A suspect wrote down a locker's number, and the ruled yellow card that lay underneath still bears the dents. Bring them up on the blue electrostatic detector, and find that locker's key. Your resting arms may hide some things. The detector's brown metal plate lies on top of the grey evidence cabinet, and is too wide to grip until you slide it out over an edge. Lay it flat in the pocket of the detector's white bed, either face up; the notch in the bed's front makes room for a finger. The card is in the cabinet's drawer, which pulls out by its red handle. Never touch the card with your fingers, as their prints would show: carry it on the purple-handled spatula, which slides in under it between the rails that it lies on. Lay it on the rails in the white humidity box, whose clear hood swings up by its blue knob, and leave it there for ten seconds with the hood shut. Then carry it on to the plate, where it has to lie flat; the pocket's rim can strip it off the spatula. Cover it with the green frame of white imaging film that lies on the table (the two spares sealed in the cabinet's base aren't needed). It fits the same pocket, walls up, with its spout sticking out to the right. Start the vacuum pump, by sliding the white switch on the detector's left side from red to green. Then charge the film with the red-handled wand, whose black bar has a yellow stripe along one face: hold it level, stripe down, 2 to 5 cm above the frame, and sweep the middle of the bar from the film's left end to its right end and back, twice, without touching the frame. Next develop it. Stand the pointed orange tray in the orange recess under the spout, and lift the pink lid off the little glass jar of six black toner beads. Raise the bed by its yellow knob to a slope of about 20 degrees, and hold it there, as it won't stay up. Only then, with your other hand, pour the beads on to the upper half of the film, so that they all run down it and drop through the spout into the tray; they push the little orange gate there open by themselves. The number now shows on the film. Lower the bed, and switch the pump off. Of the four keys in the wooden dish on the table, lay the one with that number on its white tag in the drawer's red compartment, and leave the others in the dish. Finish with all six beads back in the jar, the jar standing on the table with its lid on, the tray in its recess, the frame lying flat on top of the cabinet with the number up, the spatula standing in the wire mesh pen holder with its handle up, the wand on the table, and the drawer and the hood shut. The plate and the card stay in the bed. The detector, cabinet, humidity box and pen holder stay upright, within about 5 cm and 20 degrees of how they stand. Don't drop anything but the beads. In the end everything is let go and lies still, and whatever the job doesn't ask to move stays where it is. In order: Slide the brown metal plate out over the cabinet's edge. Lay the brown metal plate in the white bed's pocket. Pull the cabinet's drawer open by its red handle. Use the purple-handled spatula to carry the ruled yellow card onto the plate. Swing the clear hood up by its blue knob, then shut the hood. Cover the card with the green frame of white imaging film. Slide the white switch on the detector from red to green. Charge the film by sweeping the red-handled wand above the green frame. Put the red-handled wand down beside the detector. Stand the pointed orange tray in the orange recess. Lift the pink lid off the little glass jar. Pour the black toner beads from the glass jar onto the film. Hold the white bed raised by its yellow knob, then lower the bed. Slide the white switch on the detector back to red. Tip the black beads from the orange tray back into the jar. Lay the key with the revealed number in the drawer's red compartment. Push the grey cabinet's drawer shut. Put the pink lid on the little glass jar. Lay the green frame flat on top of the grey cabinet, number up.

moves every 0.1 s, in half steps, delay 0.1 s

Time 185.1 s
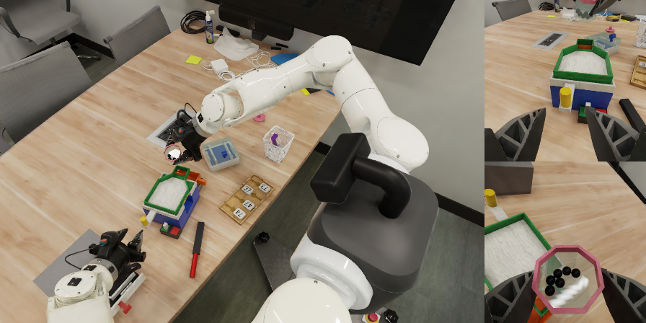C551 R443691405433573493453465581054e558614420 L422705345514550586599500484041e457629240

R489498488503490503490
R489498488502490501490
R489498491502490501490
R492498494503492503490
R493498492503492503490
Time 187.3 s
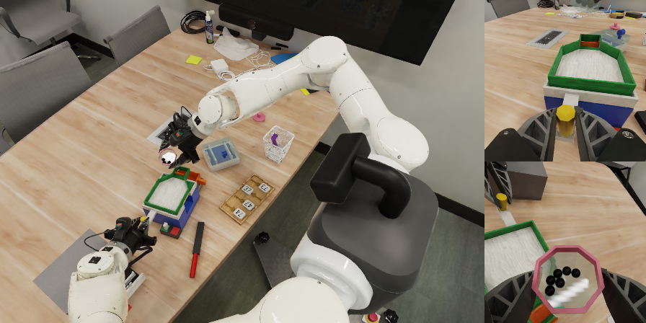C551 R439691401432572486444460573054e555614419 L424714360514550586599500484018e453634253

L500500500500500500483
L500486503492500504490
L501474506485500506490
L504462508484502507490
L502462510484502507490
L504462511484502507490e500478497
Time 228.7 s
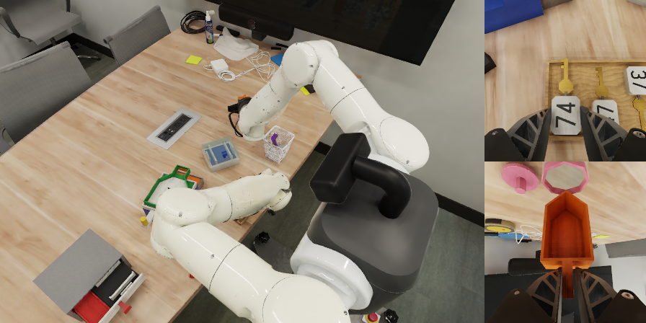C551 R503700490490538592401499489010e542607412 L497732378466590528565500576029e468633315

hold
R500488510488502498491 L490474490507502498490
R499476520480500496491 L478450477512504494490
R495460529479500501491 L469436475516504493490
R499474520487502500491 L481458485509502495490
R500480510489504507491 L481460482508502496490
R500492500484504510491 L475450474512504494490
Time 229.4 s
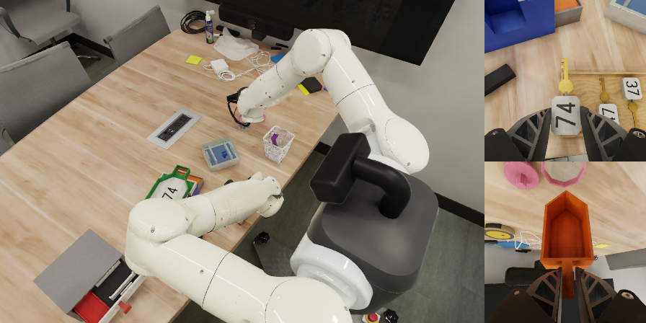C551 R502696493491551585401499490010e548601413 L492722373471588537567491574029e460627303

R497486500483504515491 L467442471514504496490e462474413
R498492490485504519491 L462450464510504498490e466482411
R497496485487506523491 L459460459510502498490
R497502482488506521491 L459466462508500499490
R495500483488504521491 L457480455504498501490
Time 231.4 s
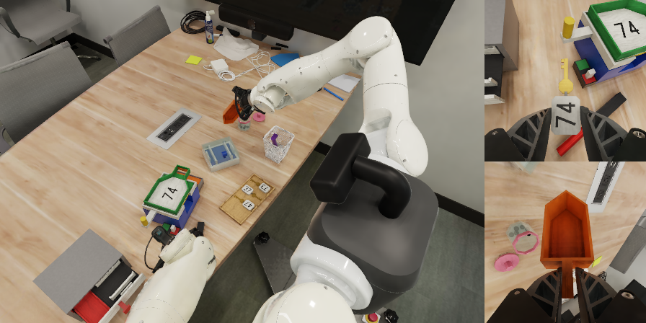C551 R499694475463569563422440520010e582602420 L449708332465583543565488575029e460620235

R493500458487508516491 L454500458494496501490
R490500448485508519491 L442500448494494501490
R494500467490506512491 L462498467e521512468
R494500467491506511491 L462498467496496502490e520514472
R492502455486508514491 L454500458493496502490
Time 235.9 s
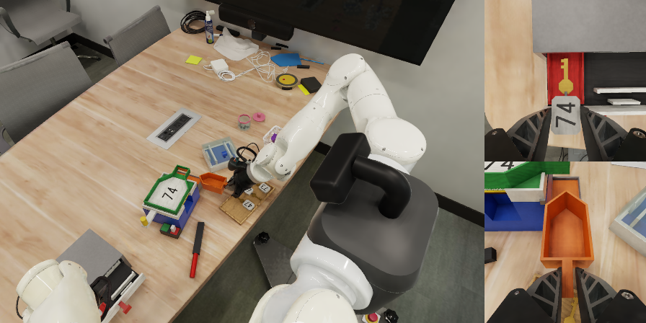C551 R488722395442579521534500594010e576629423 L407708291486599510556500583029e462610233

R500514497
R501512498
R500508500 Le498478512
R500504500 Le500480510
hold
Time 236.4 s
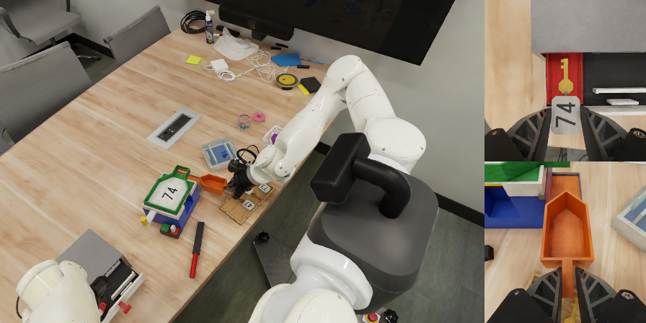C551 R488724395442579521534500594010e575630423 L407708291486599510556499583029e462608234

hold
hold
hold
hold
hold
hold
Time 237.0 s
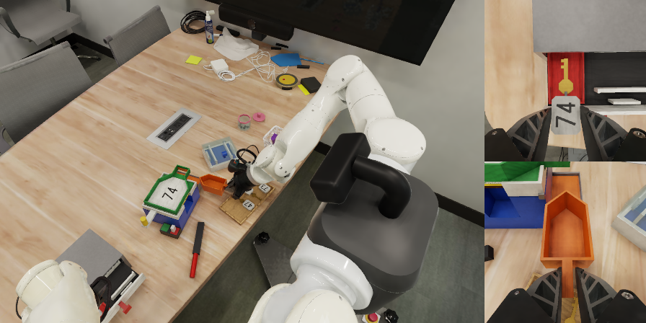C551 R488724395442579521534500594010e575630423 L407708291486599510556500583029e462608234

hold
L499514502
L497528500502500501490
L498536499
L497534500
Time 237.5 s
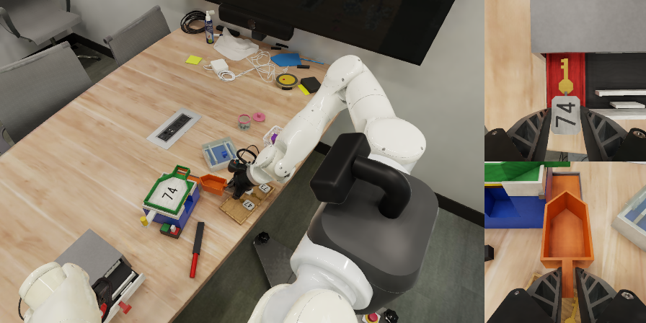C551 R488724395442579521534500594010e575630423 L406712291486598511556499583029e461608236

L489522507502500501490
L483512512
L479508514502500504490e487492528
L479510514e489494530
L489518504505502509490
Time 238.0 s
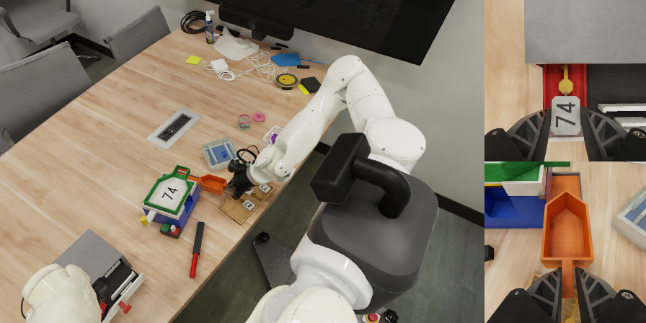C551 R488724395442579521534500594010e575630423 L403716294484598512556499583029e459609239

L497524500511500519490
L510518498507500511490
L510516498507502508490
L499514502508502512490
L507520498508500509490
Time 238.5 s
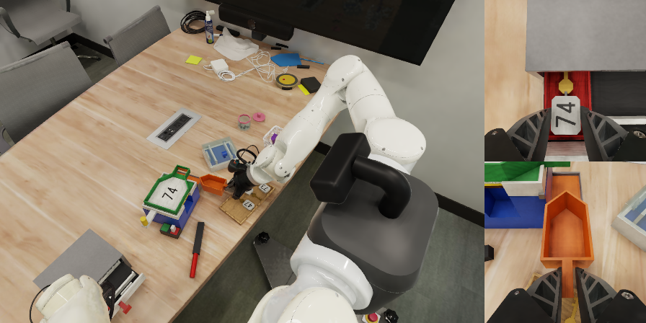C551 R488724395442579521534500594010e575630423 L401720294472594519556500583029e461611236

L508518499507500511490
L507518498508500512490
L507520498508500512490
L507516498505500507490
L508510499
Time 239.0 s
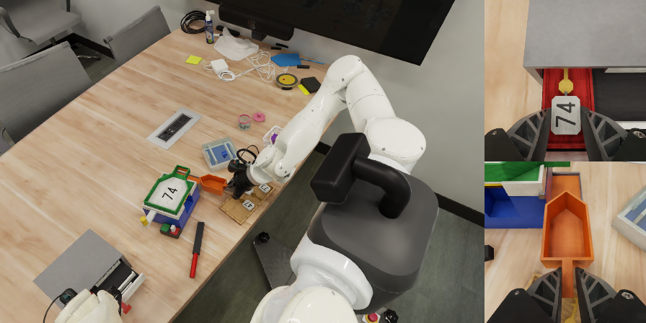C551 R488724395442579521534500594010e575630423 L401723294462589526556500583029e463615231

L503504500
L504504498500502500514
L504504498500502500509
L504502498500500500506
hold
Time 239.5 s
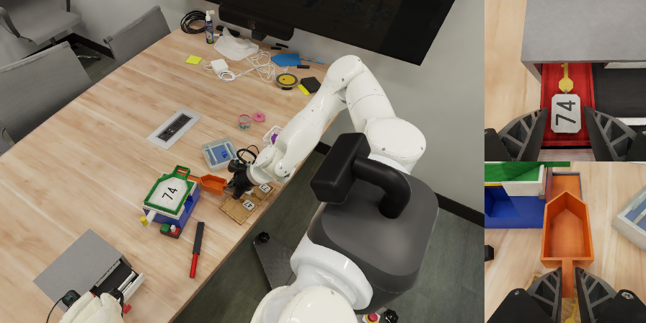C551 R488724395442579521534500594010e575630423 L401724294462589527556499583038e463615231

hold
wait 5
R479500506
R457502514
R447498518
R448498520
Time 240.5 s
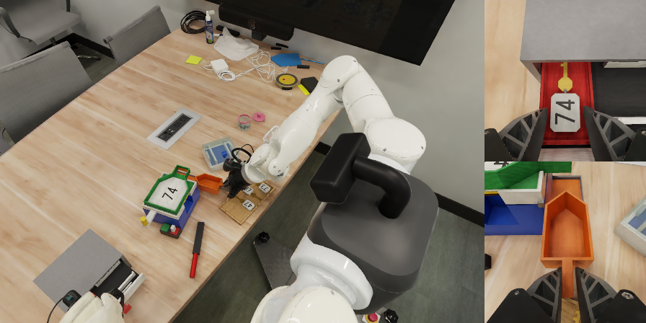C551 R482725397442579520534500594010e571630423 L402724294462588527556499583038e463615230

R448498520
R447498521
R448498520
R455498518
R468500510
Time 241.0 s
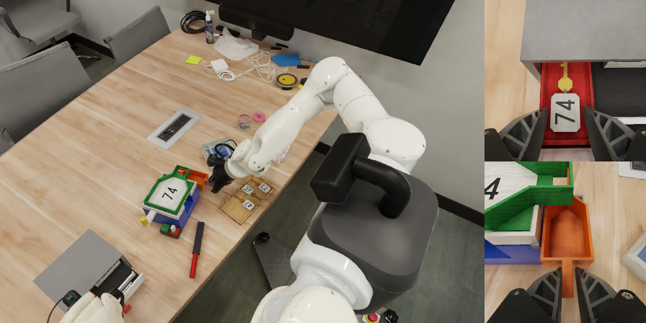C551 R469725402442579521533500594010e563630422 L402724294462588527556499583038e463615230

R475504508
R478508508
R481506508
R485504506
R489504504
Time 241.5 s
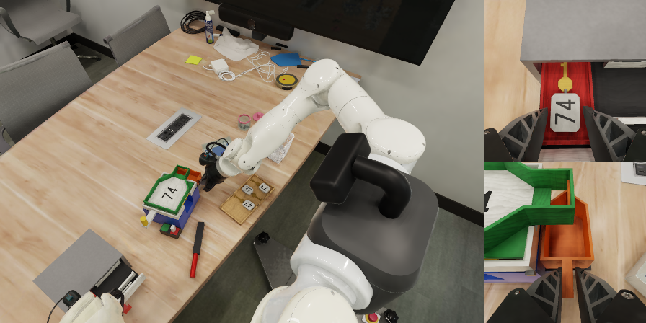C551 R464726404442579521534500594010e558631420 L402724294462588527556499583038e463615230

R493506502
R497510500
R498510499
R499510502
R499508502
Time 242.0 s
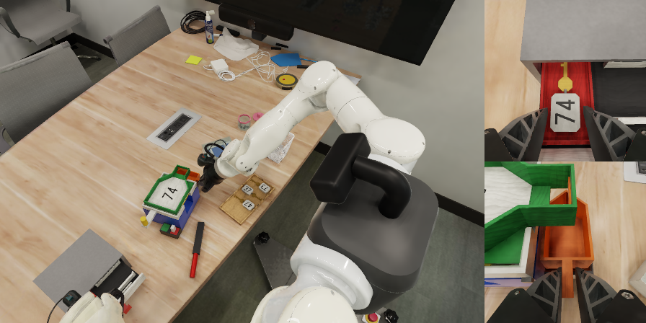C551 R462728404442579521534500594010e557632420 L402724294462588527556499583038e463615230

R500504500
hold
R500500500500498500514
R500500500500500500513
R502500501501500498510
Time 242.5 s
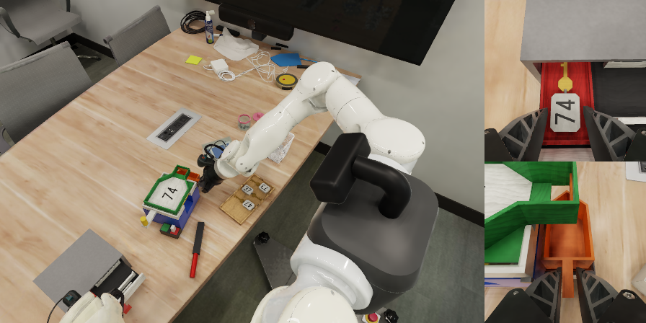C551 R462729404442579520533500594016e557632420 L402724294462588527556499583038e463615230

hold
hold
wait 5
R523468493 L500472500
R547436486 L500442500
R550424517497508500505 L512418504498500496488
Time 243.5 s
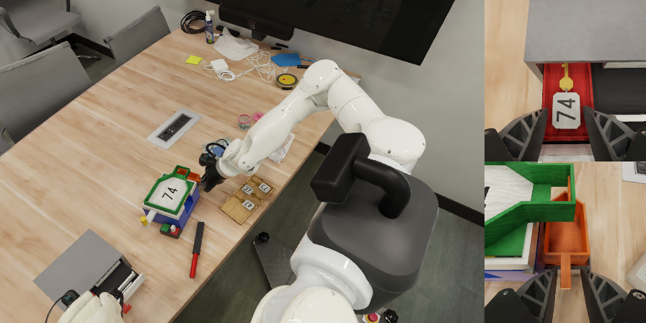C551 R465725403442579521533499594021e560630421 L402720293462589526556500583038e465615228

R549428550496514499505 L525408504496500492488
R540446565498514499506 L542438508498500493478e533518460
R535464559500512500500 L556472507497500495484e526528465
R534474556498510499500 L569490507496500492491
R522486533498506499500 L541490507
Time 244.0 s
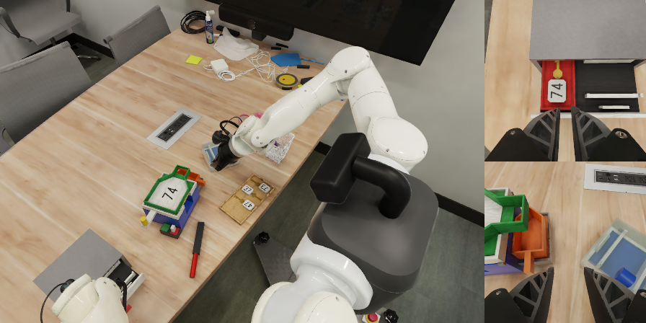C551 R477712416446580525542500591028e576624423 L412707293467592521556501583011e472617219

R521492538499504502500 L533504506501502496490
R533500552497504500500 L542516503497500495491
R541500567498508499500 L554522503496500492500
R526498544 L540516501497500495500
R524498543500504500505 L523534500498500496500
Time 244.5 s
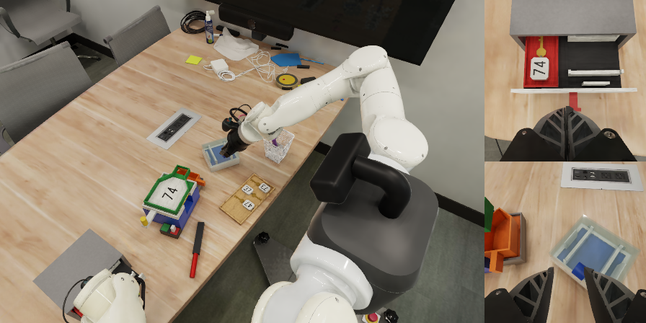C551 R484710428448581527546501589029e587623423 L422708294471594519556500583000e473619218

R531500554500504500505 L516556500498500496500
R538500567500508500500 L515572494495500493500
R526500544 L511550493495500496500
R526500544500504500500 L493526502e480496525
R533500555500504500500 L477516515
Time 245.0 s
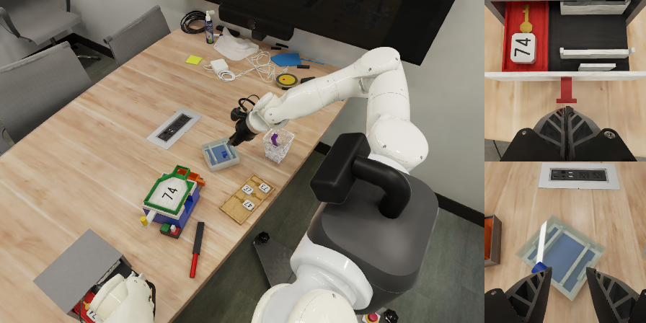C551 R491710439449581528549501587033e594623422 L425720294473595518556500583000e468617223

R540500568500508500500 L468512523
R526500544 L479508514
R526500544500504500500 L473502517
R533500555498504499500 L466502524
R543500568498508499500 L456498529
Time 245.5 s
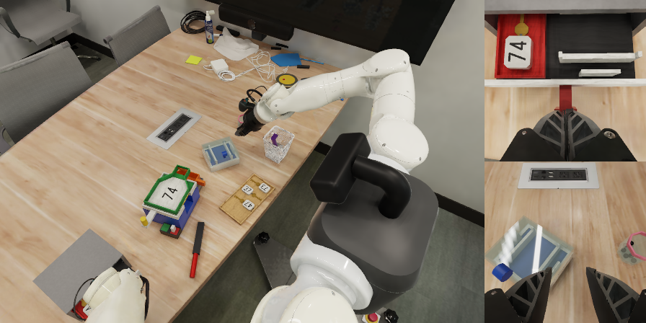C551 R499710452450582530552501585033e599623420 L419722299474595517556500583000e463614231

R528500545 L469498519
R528500545500504500506 L471498517
R531500554500504500506 L468502520
R541500567501508498500 L461500525e483510530
R529502544 L475500518e491512518
